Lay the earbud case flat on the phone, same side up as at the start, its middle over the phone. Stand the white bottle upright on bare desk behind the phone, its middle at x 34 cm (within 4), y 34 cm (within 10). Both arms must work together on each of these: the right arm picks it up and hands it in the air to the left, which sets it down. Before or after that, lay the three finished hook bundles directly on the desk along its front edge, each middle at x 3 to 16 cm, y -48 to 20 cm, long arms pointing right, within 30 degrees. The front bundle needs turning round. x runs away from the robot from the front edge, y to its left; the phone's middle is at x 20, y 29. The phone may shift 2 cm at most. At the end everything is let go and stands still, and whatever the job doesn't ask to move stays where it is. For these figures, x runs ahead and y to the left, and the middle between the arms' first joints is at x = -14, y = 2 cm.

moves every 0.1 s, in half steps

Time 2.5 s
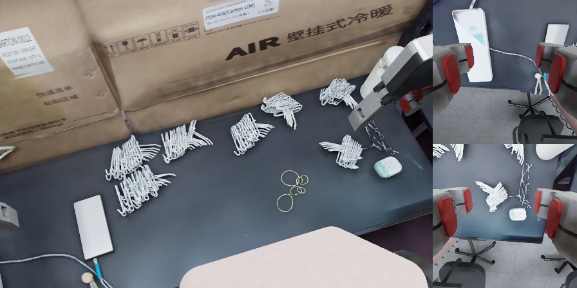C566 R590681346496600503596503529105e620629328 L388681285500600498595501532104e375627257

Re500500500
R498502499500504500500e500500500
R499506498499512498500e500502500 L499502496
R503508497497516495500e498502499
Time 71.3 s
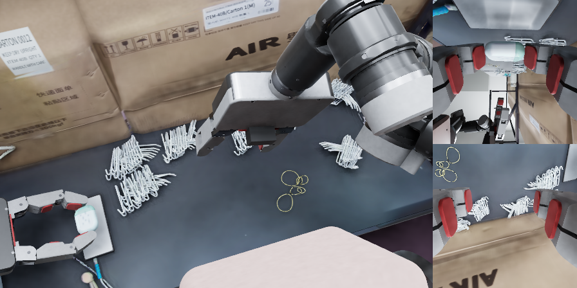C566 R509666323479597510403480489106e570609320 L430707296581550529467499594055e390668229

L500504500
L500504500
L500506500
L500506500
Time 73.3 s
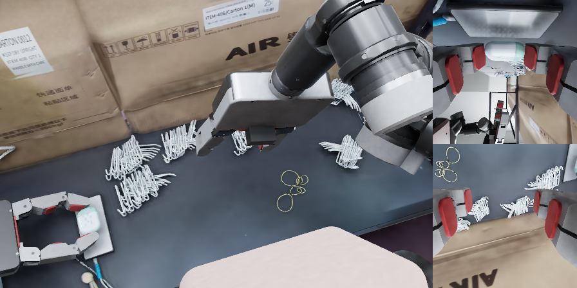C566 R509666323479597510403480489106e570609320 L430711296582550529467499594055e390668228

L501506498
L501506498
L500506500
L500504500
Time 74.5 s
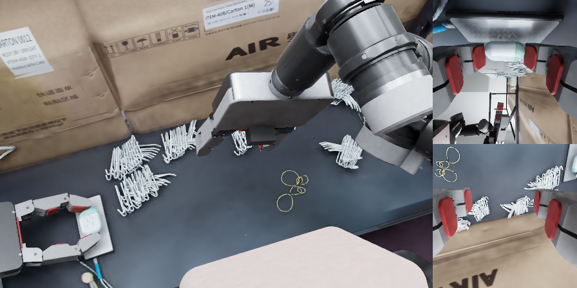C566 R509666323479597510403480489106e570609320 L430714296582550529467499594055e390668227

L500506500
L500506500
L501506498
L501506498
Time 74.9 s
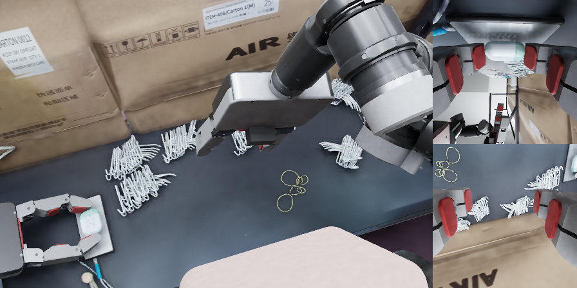C566 R509666323479597510403480489106e570609320 L430715296582550529467499594055e390668227

L500506500
L500504500
L500504500
L500506500
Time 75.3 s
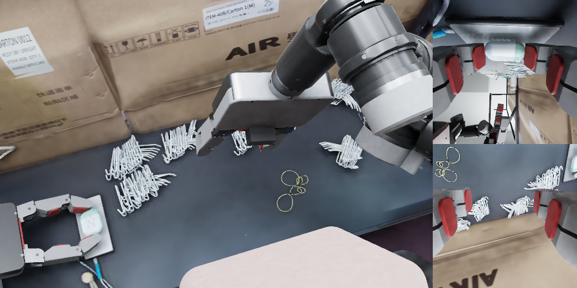C566 R509666323479597510403480489106e570609320 L430716296582550529467499594055e390668227

L500506500
L500506500
L500506500
L500504500
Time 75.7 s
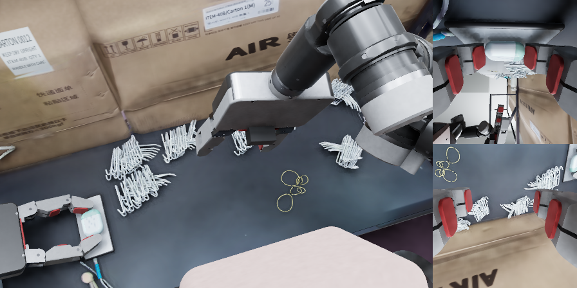C566 R509666323479597510403480489106e570609320 L430717296582550529467499595055e390669227

L500504500
L500500500
L500500500
hold
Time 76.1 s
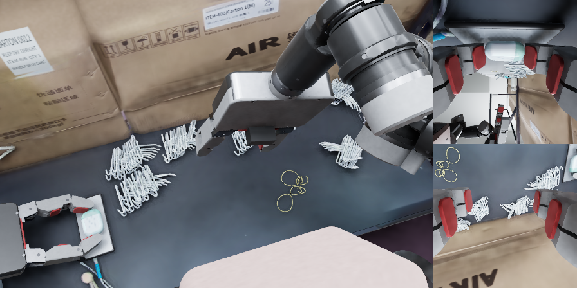C566 R509666323479597510403480489106e570609320 L430717297582550529468499595055e390668227

hold
L500498500
L500496500
L500498500500500500525
L500500500502500501525
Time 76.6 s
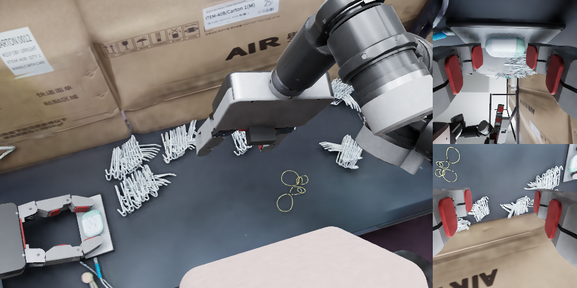C566 R509666323479597510403480489106e570609320 L430716296582550529468499595072e390668227

L500500500500500500509
hold
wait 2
L494476498
L488452497
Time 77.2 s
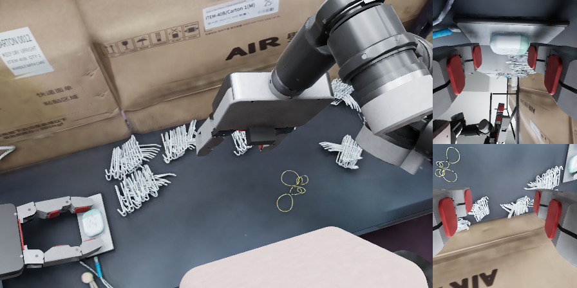C566 R509666323479597510403480489106e570609320 L430713295582550528468500595079e390668227

L482432499502500501528
L478420496502500501528
L486452498502500501510
L495488503
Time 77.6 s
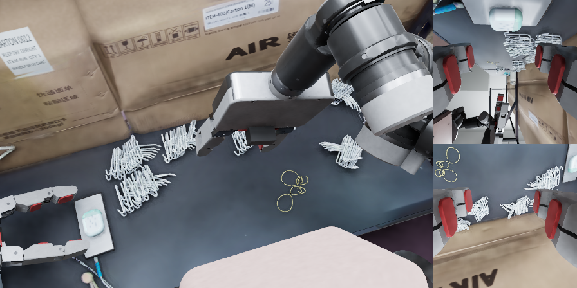C566 R509666323479597510403480489106e570609320 L426701295582550529467499594106e387665229

hold
hold
hold
R504502514500502500500e507504504
R523502550501506502500e521514512
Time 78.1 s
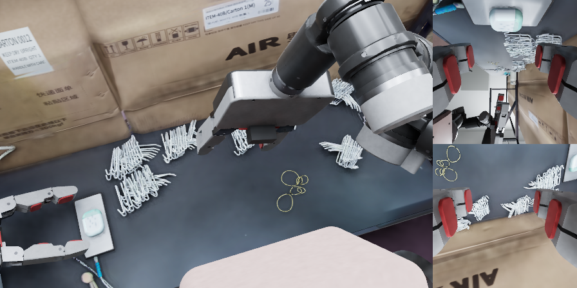C566 R510666325479597511403480490106e572610321 L426702295582550529467499594106e387665229

R552506594504510501500e541526524
R587512631506514500500e560534530
R626518653509518498500e576540532
R666524659508522494500e589544530
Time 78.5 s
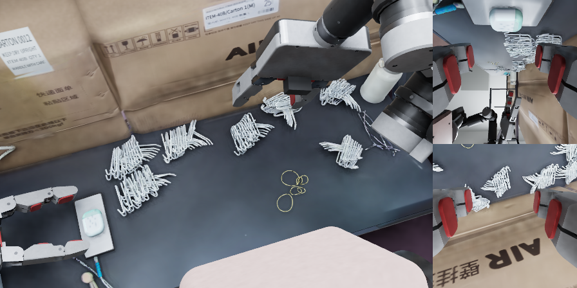C566 R531669354482597518402482498106e585617326 L426702295582550529467499594106e387665229

R702530650507526490500e595542523
R728530626506528485500e599540516
R740528592505528483500e596536507
R730522561503526482500e587530500
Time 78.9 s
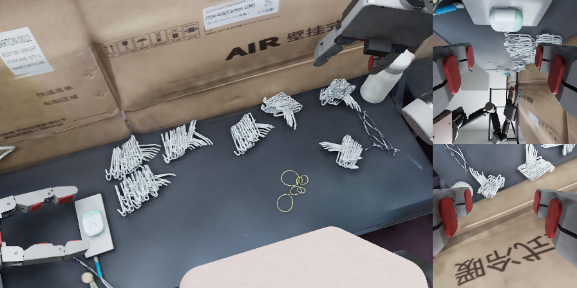C566 R579675377497597525402493516106e604625329 L426702295582550529467499594106e387665229

R701516531501524484500e576522497
R655510510500518485500e558516494
R593506502500510492500e535510495
R535502500e513504498
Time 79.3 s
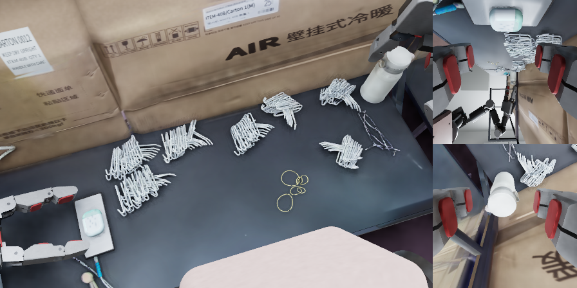C566 R606676380507597525404501527106e614628328 L426702295582550529467499594106e387665229

R506500500
hold
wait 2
R499530510e502520494
R500596527499500502500e511564478
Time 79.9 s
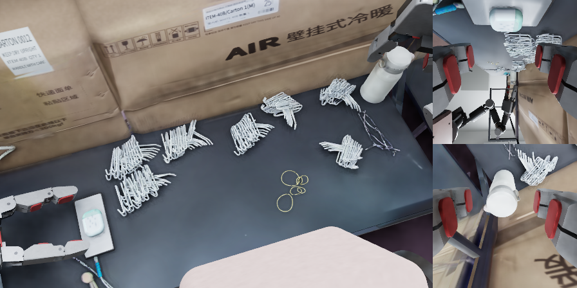C566 R606682382507596526404500526106e615632327 L426702295582550529467499594106e387665229

R511646532e517594463
R522626519499500498500e514578465
R514558502e507534481
R502512499
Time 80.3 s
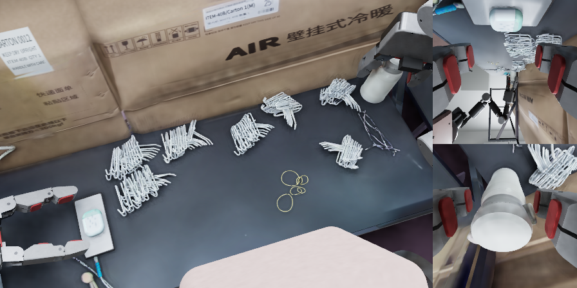C566 R608701386507597525404501526106e618644322 L426702295582550529467499594106e387665229

hold
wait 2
R500500500500502500478
R500500500500502500478
R500500500500500500493
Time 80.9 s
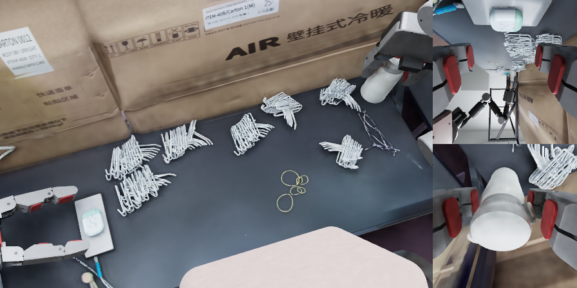C566 R609701386507597525404500527085e618644322 L426702295582550529467499594106e387665229

R500500500500500500489
R502500501500500500493
R500500500500500500495
R500500500500500500496
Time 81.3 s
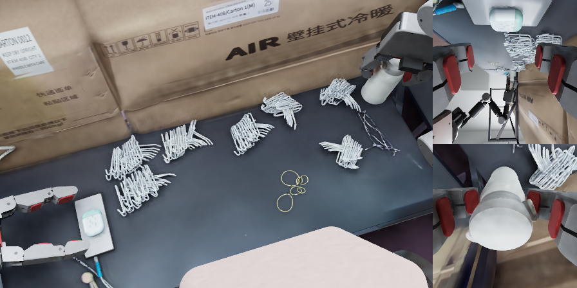C566 R609701386508597525404501527062e618644322 L426702295582550529467499594106e387665229

R500500500500500500493
R500500500500500500460
R500500500500500500460
R500500500500500500460
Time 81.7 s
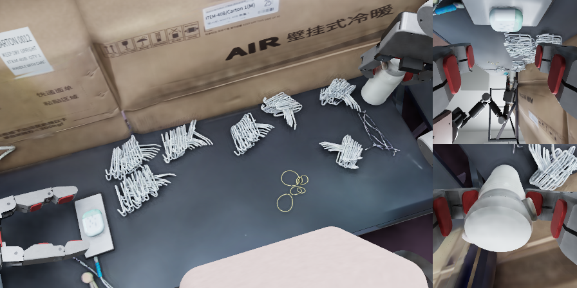C566 R609701385508597524404501527047e618644322 L426702295582550529467499594106e387665229

R500500500500500500463
R500500500500500500463
R500500500500500500463
R497486495
R493474490
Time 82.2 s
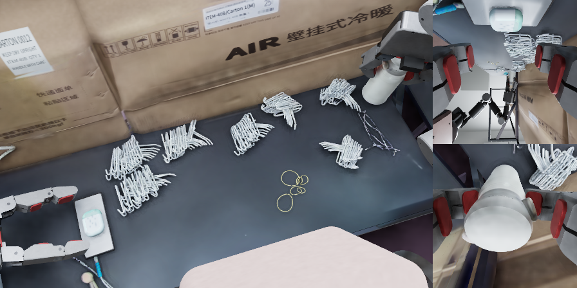C566 R609699385508597525404501527047e617643323 L426702295582550529467499594106e387665229

R480454475492500498490
R472438461487500496490
R473452469488500497490
R481476480492498498490
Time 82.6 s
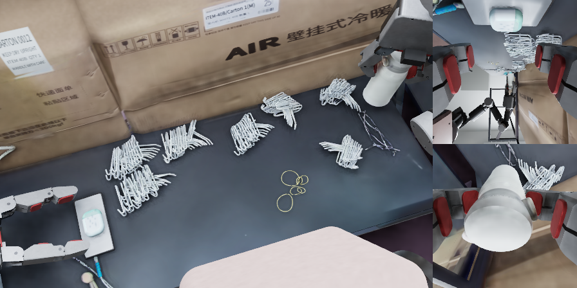C566 R604690379510598518404505527047e611635326 L426702295582550529467499594106e387665229

R485484481492498498490
R485484479492500500490
R485486479492500500490
R487486482494500498490
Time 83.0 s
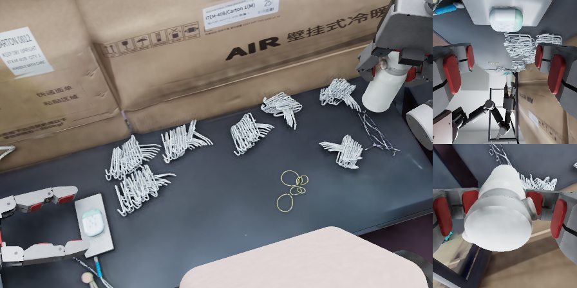C566 R601687374511599511404508526047e607631328 L426702295582550529467499594106e387665229

R486488483494500498490
R489492488
R491492489496500499490
R491494487494500498490
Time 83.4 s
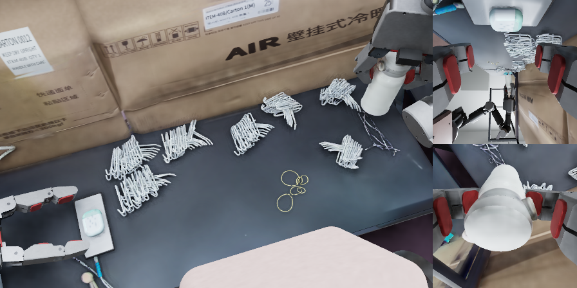C566 R599685371512599508404510526047e604628328 L426702295582550529467499594106e387665229

R491494487
R491494487496500499490
R491496489e503490503
R493496490e505492504
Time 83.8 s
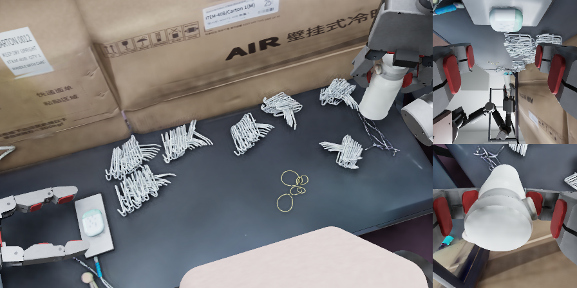C566 R597684368513599505404511526047e603627329 L426702295582550529467499594106e387665229

R498496493499500498490
R496496493496500499490
R494496492
R495496494
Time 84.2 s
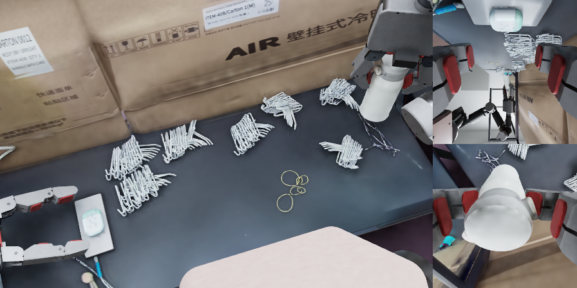C566 R596683367514599504404512526047e603626329 L426702295582550529467499594106e387665229

R495498494498500499490
R495498494
R497498495
R497498495498500499490e510492503
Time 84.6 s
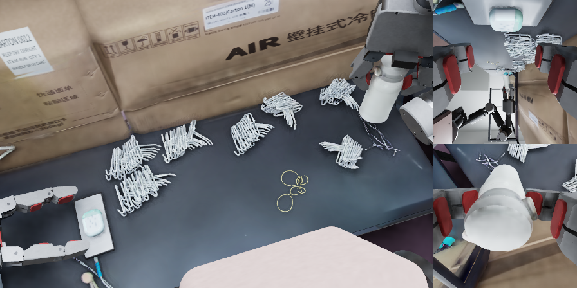C566 R595683366514599502404513526047e602625329 L426702295582550529467499594106e387665229

R497498495e510490503
R501498498
R499498498
R497498495498500499490
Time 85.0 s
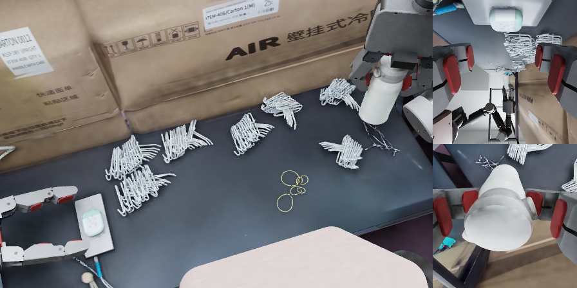C566 R595682365514599502404513526047e603624329 L426702295582550529467499594106e387665229

R497498497
R497500497
R497500497
R497498495498500499490e512490503
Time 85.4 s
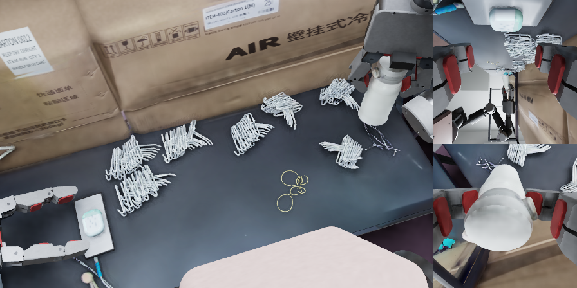C566 R594682364514599501404513525047e603624329 L426702295582550529467499594106e387665229

R497498495e513488504
hold
hold
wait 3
R484496504502498501490e496494501
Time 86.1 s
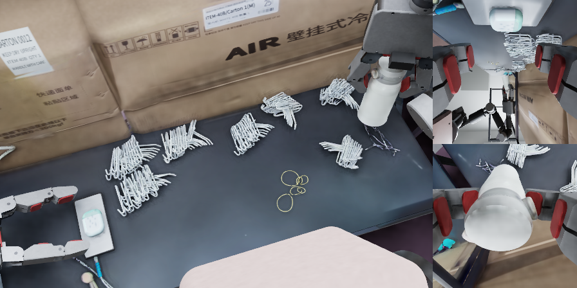C566 R594682364514599500404514525047e604623330 L426702295582550529467499594106e387665229

R440488514507496506490e483486501
R384476520515492515490e466478501
R332462514519488522490e454470499
R290450491519484526490e445460495
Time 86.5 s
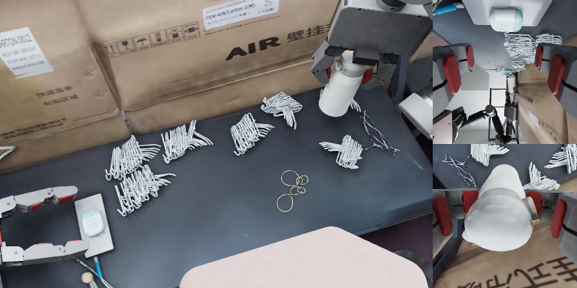C566 R566676366501599512402499520047e596617330 L426702295582550529467499594106e387665229

R269440458516482530490e438454490
R267438420512480531490e435450485
R282442383506480529490e435450479
R313452356502480523490e438450476
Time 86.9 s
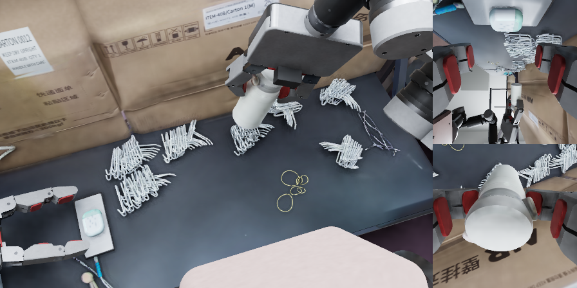C566 R518664348478596517403476507047e584607326 L426702295582550529467499594106e387665229

R351464346497482518490e443454473
R392478356495484511490e453460474
R430490384496488507490e467470478
R464496429497494503490e481484486
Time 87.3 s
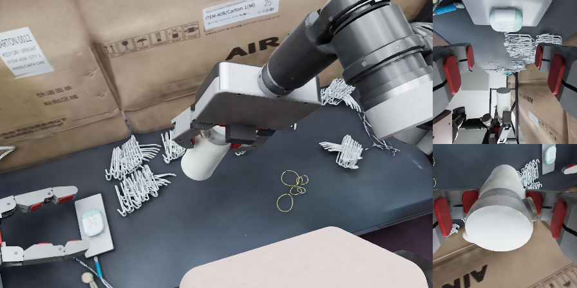C566 R497660320469594511405469498047e575600322 L426702295582550529467499594106e387665229

R489498474e492494493
R497498495
hold
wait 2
L510492507501502498500e502498509
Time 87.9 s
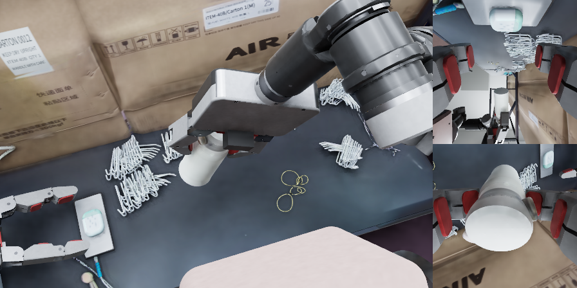C566 R497660319469594511405469498047e574599321 L426701295582550529467499595106e387665231

L537470530497506495500e505490533
L573442557495510490500e511476564
L604418574493516488500e518460589
L624398576490522493500e524440605
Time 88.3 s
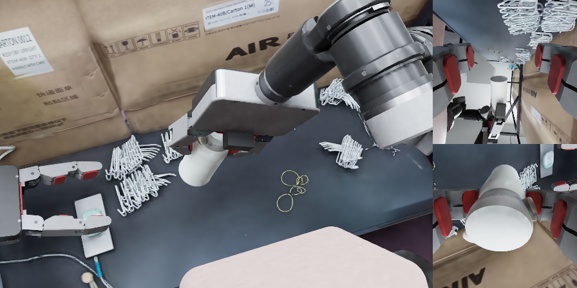C566 R497660319469594511405469498047e574599321 L443688307587545519476507597106e390658244

L635388564487524500500e528420610
L636388550489524509500e536406606
L626400532491522516500e541394595
L609416519493518523500e542392577
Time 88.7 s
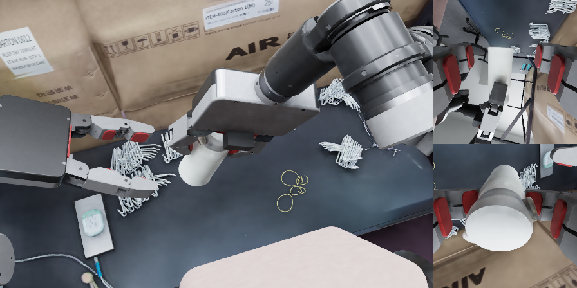C566 R497660319469594511405469498047e574599321 L471667317585553501490514598106e397640264

L586436511495512526500e541398560
L561456505498508522500e534418539
L535474502500504515500e521450521
L513490500e508480507
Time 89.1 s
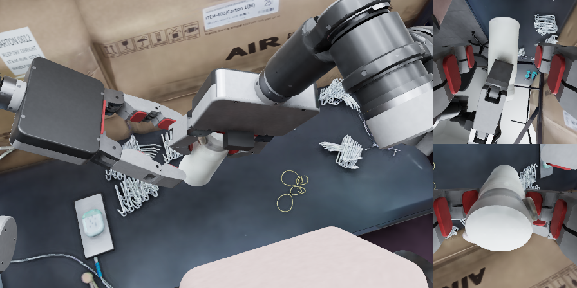C566 R497660319469594511405469498047e574599321 L482658318577563496493515599106e403625272

hold
hold
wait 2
L527532500501502502500e518520501
L583582493504506507500e551558496
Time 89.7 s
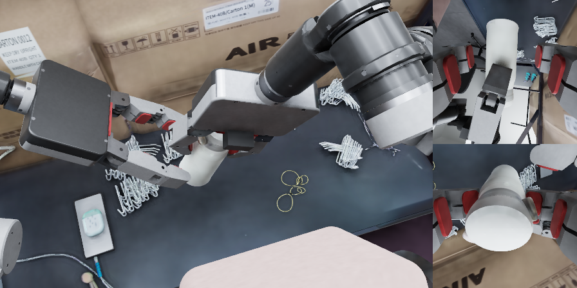C566 R497660319469594511405469498047e574599321 L486664318576565496493514599106e405628272

L601582483505508506500e559566492
L554538485e531536494
L512508495
hold
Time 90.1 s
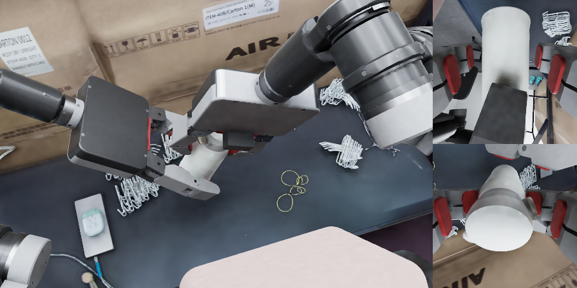C566 R497660319469594511405469498047e574599321 L497671316575566495496512599106e412635271

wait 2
L500500500500500500460
L500500500500500500460
L500500500500500500460
L500500500500500500460
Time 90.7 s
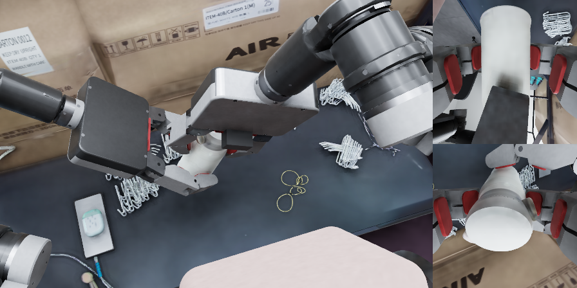C566 R496659319467594511405467498048e574599321 L497672316575566494496513599052e412635271

L500500500500500500460
L499500502500500500461
L499500502500500500462
L500500500500500500462
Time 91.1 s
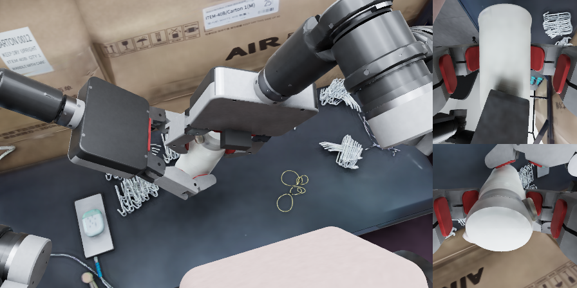C566 R495659319467594511406467499047e574599321 L497672316575566494497513599046e412635271

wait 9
R502502499500498500540
R502502501501498498540
R502502501501498498540
R501502498500500500530
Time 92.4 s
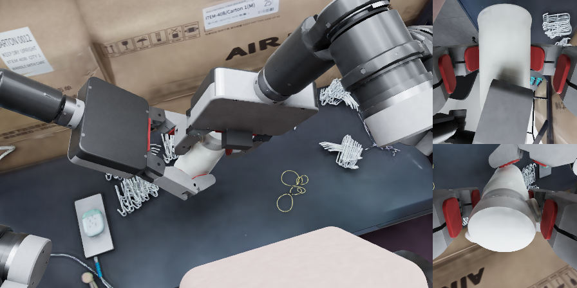C566 R496659319468594511405468498081e574599321 L496672316575566494496513599045e412635271

R500500500500500500527
R500500500500500500511
hold
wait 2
R498494501
